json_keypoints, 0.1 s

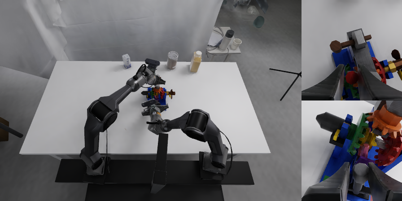R 335 -8 71, 89 -2 -45, 15 -93 34, 23. L 423 2 180, 52 -19 -83, -35 -94 0, 15. Camera -173 38 927, 52 -2 -85, -1 -100 2
{"right": {"points": [227.9, -5.8, 124.6, 332.0, 12.1, 63.7, 338.5, -27.8, 78.3]}, "left": {"points": [360.7, 25.2, 279.7, 417.2, -14.4, 180.0, 429.4, 18.2, 180.0]}}

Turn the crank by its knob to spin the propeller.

{"right": {"points": [227.7, -5.8, 124.5, 331.9, 11.9, 63.8, 338.4, -27.7, 78.3]}, "left": {"points": [367.8, 14.6, 277.1, 425.2, -24.4, 177.8, 436.9, 5.9, 178.0]}}
